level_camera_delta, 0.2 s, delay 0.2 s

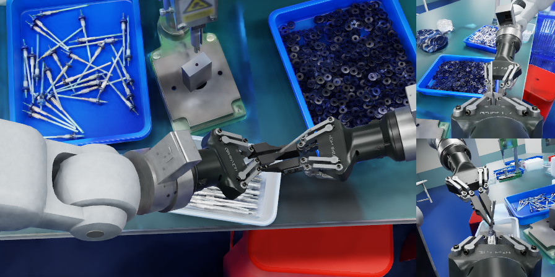R 84 876 241, -94 32 -12, -4 24 97, 13. L 98 839 248, 75 57 33, 40 0 -92, 6. Camera 1015, 0 95 30, 100 0 0

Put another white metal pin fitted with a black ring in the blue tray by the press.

R500500500500500500487 L493510498500500500494
